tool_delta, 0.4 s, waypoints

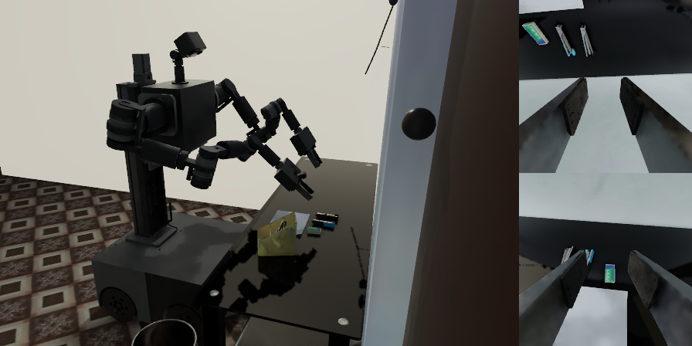R 198 612 1432, 72 68 -15, -20 0 -98, 44. L 254 545 1623, 53 82 -20, 36 0 93, 34. Camera 775, 0 34 94, 100 0 0

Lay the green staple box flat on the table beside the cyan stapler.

done
